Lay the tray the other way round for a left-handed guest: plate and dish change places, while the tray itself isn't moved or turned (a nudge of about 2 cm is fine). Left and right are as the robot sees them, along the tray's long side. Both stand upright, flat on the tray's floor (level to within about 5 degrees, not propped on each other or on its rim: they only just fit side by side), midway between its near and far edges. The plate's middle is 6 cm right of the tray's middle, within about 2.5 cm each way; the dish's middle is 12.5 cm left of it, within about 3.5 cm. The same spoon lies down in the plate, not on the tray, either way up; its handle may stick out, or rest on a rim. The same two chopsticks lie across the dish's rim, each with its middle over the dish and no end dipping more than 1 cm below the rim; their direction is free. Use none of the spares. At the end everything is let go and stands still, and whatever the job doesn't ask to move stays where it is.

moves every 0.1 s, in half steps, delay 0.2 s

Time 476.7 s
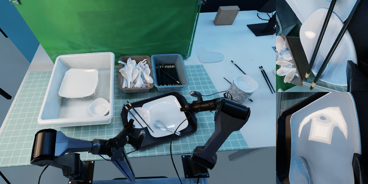C556 R560719366429568520571567524002 L488706333528569567467572439002

R506492506497502510499
R506494506499502511499
R506494506499502511499
R506494506500502509499
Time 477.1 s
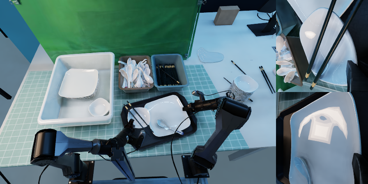C556 R563720367429567519570568523002 L488706333528569567467572439002

R502492505501502507499
R502492505502502505499
R503496506502502505499
R503494506502502505499
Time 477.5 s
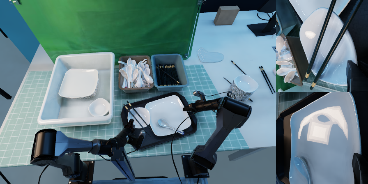C556 R564721367428566518569569522002 L488706333528569567467572439002

R503492506
R502490505
R502490505
R502490505
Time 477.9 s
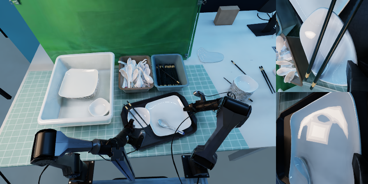C556 R564722367427566518568570522002 L488706333528569567467572439002

R502490505
R500492504
R498492504
R496492503
R496494503
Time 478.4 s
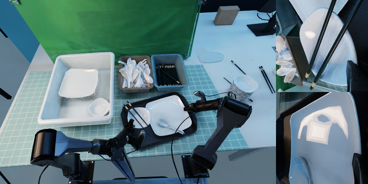C556 R565722368427566519568570522002 L488706333528569567467572439002

R496494503
R497494501
R496496500
R498498499
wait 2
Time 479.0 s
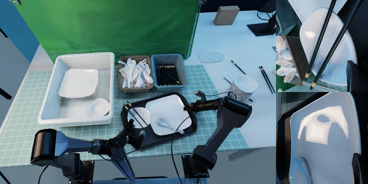C556 R564721368426565519568570522002 L488706333528569567467572439002

hold
R496496498500500500514
R493492496500500500513
R498492499501500498508 L500510500497500501500
R507498499 L499520502494500503500
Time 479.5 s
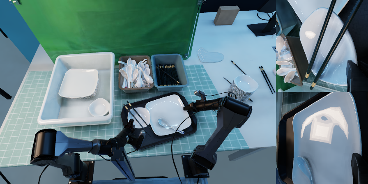C556 R563719368425563519566572522014 L488706333528569567467572439002

R520496502 L499536502488500505500
R529488505501502494500 L501548503485502506500
R540470510499516493500 L503550504486500504500
R544460510499526493500 L503544504490500501500
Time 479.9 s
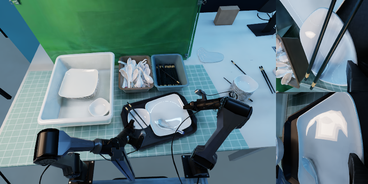C556 R565717368424562521565573521014 L488711333526573564464568436002

R537474507499524490500 L503528504
R535478507499524490500 L501518503
R530482507498524492500 L498514504
R531484506498524492500 L496514503
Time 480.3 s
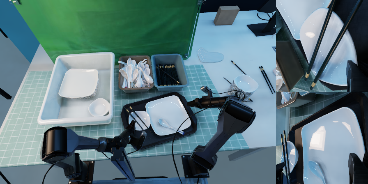C556 R569709370427562529567573513014 L489716333525575561463566434002

R528490504498522492500 L495512502
R525494504498518492500 L496510500
R523500503498516492500 L496508500
R523502503498514492500 L496506500
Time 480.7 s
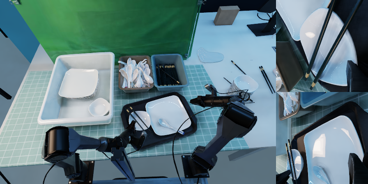C556 R572703371431562537568573506014 L489717333525575561463566434002

R522502505498514492500 L496506500
R522502505498514492500 L496506500
R522502505498514492500 L496504500
R520506504499512490500
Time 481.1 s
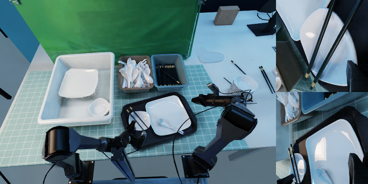C556 R574701371432562540568573502014 L488717333525575561464566434002

R519512503499510490500
R519516503499506490500
R517520502499506490500
R517520502499506490500
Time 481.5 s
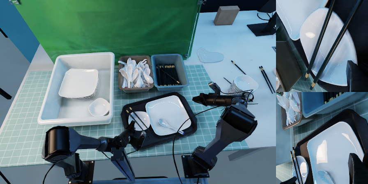C556 R574699372433562542568573499014 L488718333525576560464565433002

R516520504499506490500
R514516503499504490500
R511512501499502493500
R505508498
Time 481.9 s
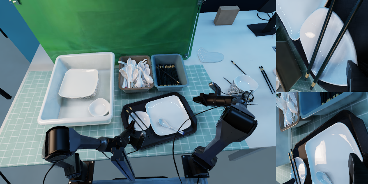C556 R576700372436564543570572498014 L488718333525576560464565433002

R501506498
hold
hold
hold
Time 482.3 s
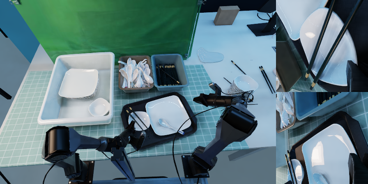C556 R576701372438565544571570497014 L488718333525576560464565433002

hold
L500506500
L500514500
L498518499
L498522499
L498522499
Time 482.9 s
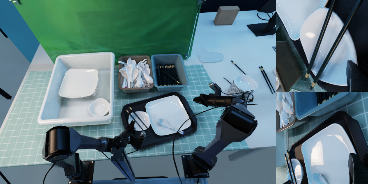C556 R576701372438565543571570497014 L488719333526575561464566434002

L498518499
L498516499
L498516499
L498512499
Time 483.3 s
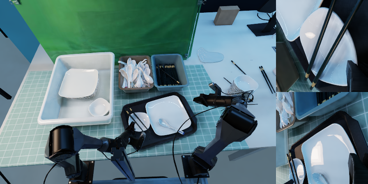C556 R576701372438565543571570497014 L488721333526575560464566434002

L497508501
L499506502
L499506502
L498506499
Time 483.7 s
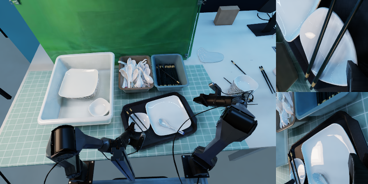C556 R576701372438565543571570497014 L488722333526575560464566434002

L498504499
hold
hold
hold
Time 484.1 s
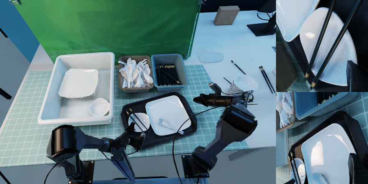C556 R576701372438565543571570497014 L488723333526576560464565433002

L500502500499500502514
L499502502499500502511
L500500500499500502506
hold
hold
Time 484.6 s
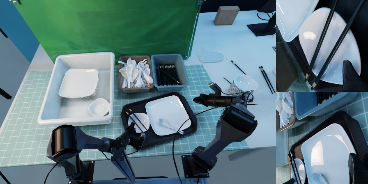C556 R576701372438565543571570497014 L487723333525576560463565434013

hold
L502492496
L499486490
L494468481
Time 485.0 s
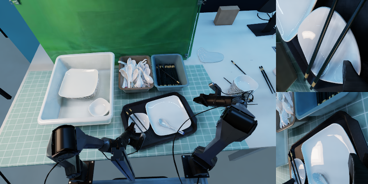C556 R576701372438565543571570497014 L487723333524576560463564433013

L492450473
L488420471
L487398474
L489394478
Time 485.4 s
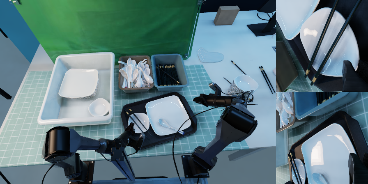C556 R576701372438565543571570497014 L486716330525576560464565433013

L489402478
L491438484
L494468490
L498488495
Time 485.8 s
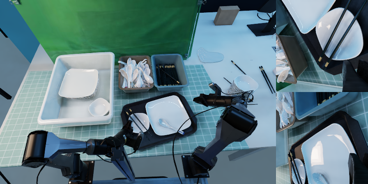C556 R576701372438565543571570497014 L485701327524576560464565433013

L500492496
L502492496
L503492495
L502494496
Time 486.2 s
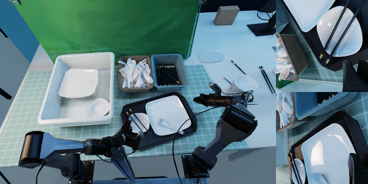C556 R576701372438565543571570497014 L484700327524576560463564433013

L501496498
hold
hold
hold
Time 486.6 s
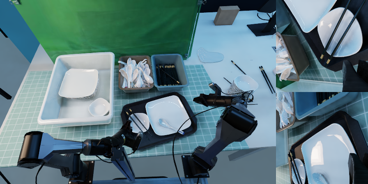C556 R576701372438565543571570497014 L484700326525576560463565433013

hold
hold
hold
hold
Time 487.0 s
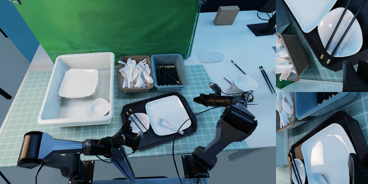C556 R576701372438565543571570497014 L484700326525576560463565433013

hold
hold
hold
hold
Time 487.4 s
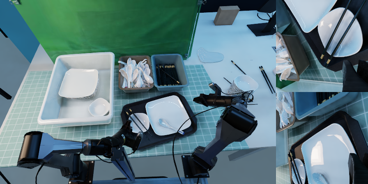C556 R576701372438565543571570497014 L484700326525576560463565433013

hold
hold
hold
hold
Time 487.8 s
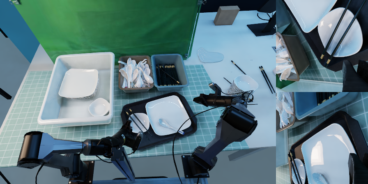C556 R576701372438565543571570497014 L484700326525576560463565433013

done
